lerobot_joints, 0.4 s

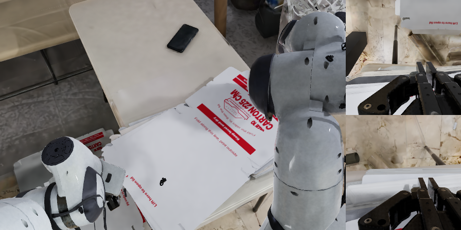R joints -5 30 -43 -116 31 134 -155, 412 -701 103, 0 3 -100, -100 6 0, 10. L joints -60 -4 29 -154 -19 154 70, 355 29 117, -1 -19 -98, 100 5 -2, 10. Camera 0 18 1019, 49 -24 -84, -44 -90 0
{"right_j1.pos": -5.0, "right_j2.pos": 29.8, "right_j3.pos": -43.1, "right_j4.pos": -115.8, "right_j5.pos": 30.6, "right_j6.pos": 133.7, "right_j7.pos": -155.3, "right_grip.pos": 12, "left_j1.pos": -60.4, "left_j2.pos": -4.3, "left_j3.pos": 28.5, "left_j4.pos": -154.1, "left_j5.pos": -18.8, "left_j6.pos": 154.3, "left_j7.pos": 69.6, "left_grip.pos": 12}

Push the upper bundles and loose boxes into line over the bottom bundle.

{"right_j1.pos": -6.6, "right_j2.pos": 29.5, "right_j3.pos": -41.2, "right_j4.pos": -115.8, "right_j5.pos": 29.1, "right_j6.pos": 134.7, "right_j7.pos": -154.5, "right_grip.pos": 12, "left_j1.pos": -60.6, "left_j2.pos": -4.0, "left_j3.pos": 28.6, "left_j4.pos": -154.1, "left_j5.pos": -19.2, "left_j6.pos": 154.5, "left_j7.pos": 70.0, "left_grip.pos": 11}
